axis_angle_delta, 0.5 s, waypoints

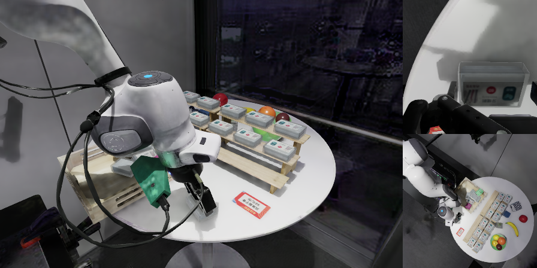R 480 -181 22, 24 -7 -97, 24 97 -1, 83. Camera 200 -490 453, 60 64 -49, 73 -69 -1

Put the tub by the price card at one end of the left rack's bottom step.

position: 0.2 -0.2 -1.0; rotation: 0.31 -0.69 0.65 0.7; gripper: 8.4
